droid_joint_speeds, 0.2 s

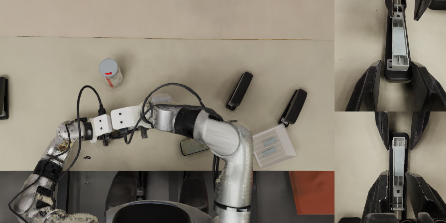R joints -113 -23 107 9 73 34 34, 249 43 54, -10 26 -96, 98 21 -4, 18. L joints -18 50 -27 10 -29 -6 -56, 243 84 9, 19 -88 -43, -98 -22 1, 29. Camera 153 -2 855, 16 -3 -99, 3 -100 3

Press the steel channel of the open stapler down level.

[-0.11, -0.01, -0.01, -0.05, 0.00, 0.06, 0.05, 0.77, 0.00, 0.00, 0.00, 0.00, 0.00, 0.00, 0.00, 1.00]
